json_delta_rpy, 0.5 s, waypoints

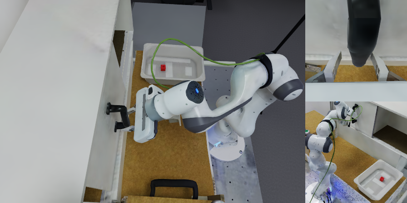R 554 144 407, 69 2 -72, 1 -100 -1, 63. Camera 452 422 1139, 0 -45 -89, -100 -3 2

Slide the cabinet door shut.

{"arm": {"position": {"x": -23.9, "y": -0.8, "z": 25.9}, "rotation": {"roll": -0.9, "pitch": -1.2, "yaw": -1.3}, "grip": 1.00}}
